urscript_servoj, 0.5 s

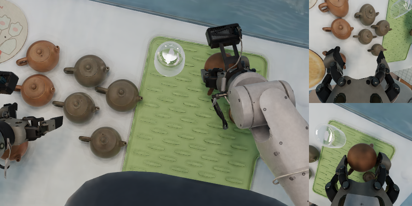R joints -51 -67 43 -89 -53 18 61, 501 -69 70, 48 27 -83, 42 -91 -5, 85. L joints 130 -35 -105 -132 16 23 -38, 291 298 121, 51 -24 -82, 6 -95 31, 99. Camera 179 18 1012, 22 5 -97, 22 -98 0
servoj([-0.8897, -1.1679, 0.7485, -1.5470, -0.9168, 0.3194, 1.0609]) # right
rq_move(75) # right
servoj([2.2739, -0.6088, -1.8261, -2.3101, 0.2856, 0.4005, -0.6569]) # left
rq_move(45) # left

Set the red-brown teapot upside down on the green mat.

servoj([-0.8552, -1.2667, 0.7271, -1.3433, -0.9814, 0.2728, 1.0344]) # right
rq_move(163) # right
servoj([2.6159, -0.6588, -1.9150, -2.3424, 0.6252, 0.4463, -0.5257]) # left
rq_move(43) # left
